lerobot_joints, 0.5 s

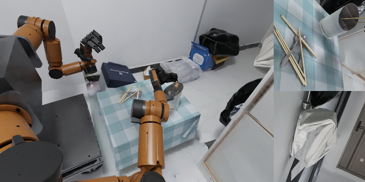R joints 154 -62 36 77 75 -21 58, 698 -183 253, 96 -25 10, -20 -91 -37, 10, tips -96 -83 139, -81 -93 139, -54 -104 135, -37 -90 43, -19 -109 35. L joints -81 -101 -108 108 -142 -78 -60, 340 167 306, 29 -82 -50, 59 -26 77, 84, tips -95 67 155, -127 154 152, -103 174 151, -37 90 43, -19 109 35. Camera 223 -673 794, 30 65 -70, 91 -42 0
{"right_j1.pos": 153.7, "right_j2.pos": -61.9, "right_j3.pos": 35.6, "right_j4.pos": 77.3, "right_j5.pos": 75.0, "right_j6.pos": -21.3, "right_j7.pos": 58.4, "right_grip.pos": 7, "right_thumb_x.pos": -95.6, "right_thumb_y.pos": -82.9, "right_thumb_z.pos": 139.4, "right_index_x.pos": -80.8, "right_index_y.pos": -92.5, "right_index_z.pos": 138.7, "right_middle_x.pos": -53.7, "right_middle_y.pos": -103.7, "right_middle_z.pos": 135.0, "right_ring_x.pos": -37.1, "right_ring_y.pos": -90.3, "right_ring_z.pos": 42.7, "right_little_x.pos": -19.0, "right_little_y.pos": -109.0, "right_little_z.pos": 34.8, "left_j1.pos": -81.1, "left_j2.pos": -100.6, "left_j3.pos": -108.2, "left_j4.pos": 107.9, "left_j5.pos": -141.9, "left_j6.pos": -77.7, "left_j7.pos": -59.9, "left_grip.pos": 56, "left_thumb_x.pos": -95.2, "left_thumb_y.pos": 67.4, "left_thumb_z.pos": 154.6, "left_index_x.pos": -127.0, "left_index_y.pos": 154.0, "left_index_z.pos": 152.5, "left_middle_x.pos": -103.1, "left_middle_y.pos": 174.4, "left_middle_z.pos": 150.7, "left_ring_x.pos": -36.6, "left_ring_y.pos": 90.4, "left_ring_z.pos": 42.9, "left_little_x.pos": -18.8, "left_little_y.pos": 109.4, "left_little_z.pos": 34.7}

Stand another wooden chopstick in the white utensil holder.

{"right_j1.pos": 156.6, "right_j2.pos": -69.2, "right_j3.pos": 29.4, "right_j4.pos": 67.0, "right_j5.pos": 70.7, "right_j6.pos": -22.6, "right_j7.pos": 63.6, "right_grip.pos": 6, "right_thumb_x.pos": -96.0, "right_thumb_y.pos": -82.6, "right_thumb_z.pos": 139.9, "right_index_x.pos": -81.0, "right_index_y.pos": -92.8, "right_index_z.pos": 138.8, "right_middle_x.pos": -54.0, "right_middle_y.pos": -104.1, "right_middle_z.pos": 135.3, "right_ring_x.pos": -37.0, "right_ring_y.pos": -90.4, "right_ring_z.pos": 43.2, "right_little_x.pos": -19.1, "right_little_y.pos": -109.2, "right_little_z.pos": 34.7, "left_j1.pos": -81.1, "left_j2.pos": -100.6, "left_j3.pos": -108.2, "left_j4.pos": 107.9, "left_j5.pos": -141.9, "left_j6.pos": -77.7, "left_j7.pos": -59.9, "left_grip.pos": 56, "left_thumb_x.pos": -94.7, "left_thumb_y.pos": 67.8, "left_thumb_z.pos": 154.2, "left_index_x.pos": -127.2, "left_index_y.pos": 154.2, "left_index_z.pos": 152.4, "left_middle_x.pos": -103.6, "left_middle_y.pos": 175.0, "left_middle_z.pos": 150.5, "left_ring_x.pos": -36.6, "left_ring_y.pos": 90.4, "left_ring_z.pos": 43.0, "left_little_x.pos": -18.8, "left_little_y.pos": 109.4, "left_little_z.pos": 34.8}
